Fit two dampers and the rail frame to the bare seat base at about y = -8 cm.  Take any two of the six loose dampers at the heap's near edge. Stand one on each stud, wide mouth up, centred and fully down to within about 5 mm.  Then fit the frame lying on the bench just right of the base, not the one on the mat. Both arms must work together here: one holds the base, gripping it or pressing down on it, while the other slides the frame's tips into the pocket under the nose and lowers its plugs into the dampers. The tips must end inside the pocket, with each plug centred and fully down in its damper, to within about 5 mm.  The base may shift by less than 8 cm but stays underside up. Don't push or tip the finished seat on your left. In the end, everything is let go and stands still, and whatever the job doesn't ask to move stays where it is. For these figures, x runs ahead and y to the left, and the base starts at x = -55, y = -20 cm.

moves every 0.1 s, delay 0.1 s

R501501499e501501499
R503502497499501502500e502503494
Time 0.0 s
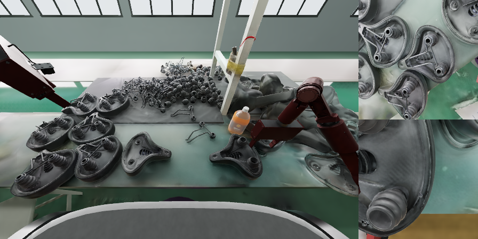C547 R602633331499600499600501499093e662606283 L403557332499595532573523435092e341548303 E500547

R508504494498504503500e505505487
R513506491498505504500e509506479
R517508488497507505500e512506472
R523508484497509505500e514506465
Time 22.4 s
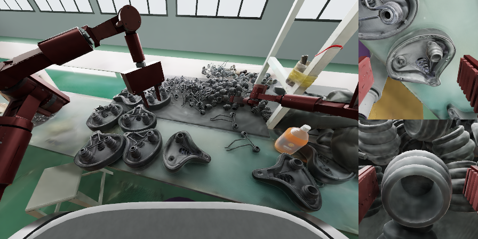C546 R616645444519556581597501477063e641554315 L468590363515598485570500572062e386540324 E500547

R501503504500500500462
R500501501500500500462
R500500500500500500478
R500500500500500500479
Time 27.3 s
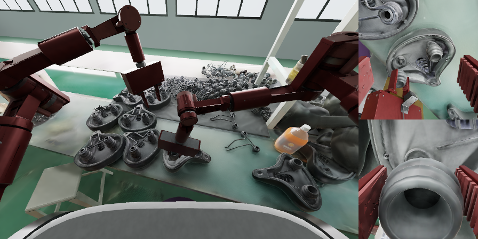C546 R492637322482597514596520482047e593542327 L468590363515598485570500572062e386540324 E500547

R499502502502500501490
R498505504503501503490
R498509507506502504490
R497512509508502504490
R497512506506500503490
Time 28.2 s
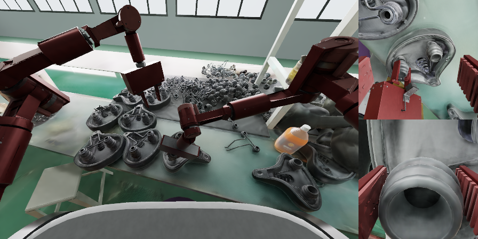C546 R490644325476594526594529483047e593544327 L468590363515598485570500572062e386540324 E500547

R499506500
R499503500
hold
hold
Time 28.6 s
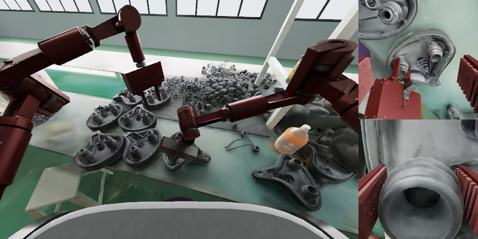C546 R490646325476594526594529483047e592545328 L468590363515598485570500572062e386540324 E500547

hold
R500500500500500500517
R500500500500500500517
R500500500500500500507
hold
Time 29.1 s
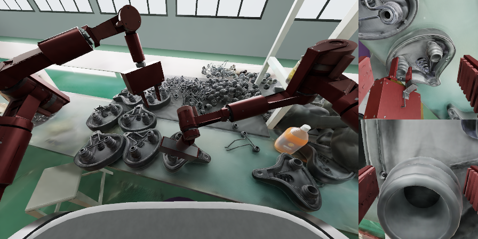C546 R490646325476594526594529483063e592545327 L468590363515598485570500572062e386540324 E500547

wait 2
R501497499
R502493498
R503485497
R504479496
R510474497499501500500
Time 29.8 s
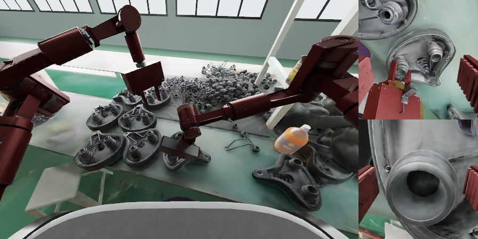C546 R490642324476594525594529483063e593543327 L468590363515598485570500572062e386540324 E500547

R516471497498502500500
R528474502497506500500
R538477506495509500500
R547482512493511500500
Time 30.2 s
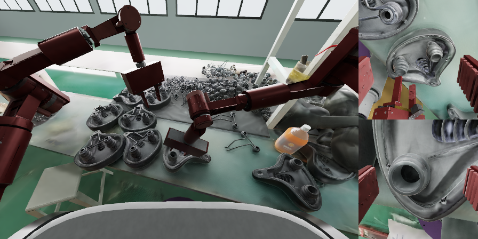C546 R499630323477595523593528476063e603536325 L468590363515598485570500572062e386540324 E500547

R555485516492513500500
R560486517491515501500
R561487518491515501500
R562487518491515500500
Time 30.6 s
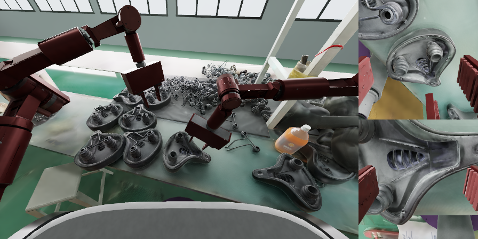C546 R523624330481597515586524455063e627534318 L468590363515598485570500572062e386540324 E500547

R562486517491515500500
R561487517491515501500
R560488517491515501500
R559492516491515501500e537500468
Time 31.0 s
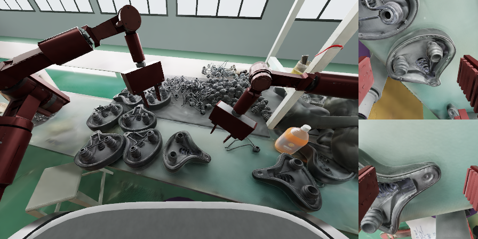C546 R549618337483598506574517435063e648535306 L468590363515598485570500571062e386540324 E500547

R558495515492515502500e533502469
R558500516493514503500
R556504515493514504500
R555508515493514504500
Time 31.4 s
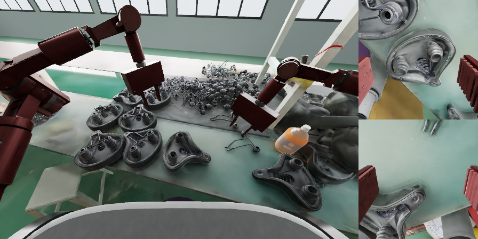C546 R573616345480598499558511419063e662537293 L468590363515598485570500571062e386540324 E500547

R555510514493514505500
R553510514493513505500
R553510514493513504500
R545510512494512504500
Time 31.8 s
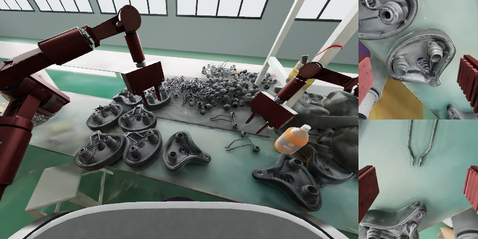C546 R596620351472596493540505408063e671542284 L468590363515598485570500571062e386540324 E500547

R536508510495509503500
R526506506496506502500
R516503504498504502500
R508501502
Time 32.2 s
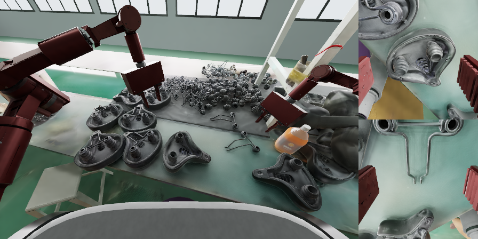C546 R610623355467594491528500404063e673544281 L468590363515598485570500571062e386540324 E500547

R502501500
hold
hold
R498504500 L502507496500498499488
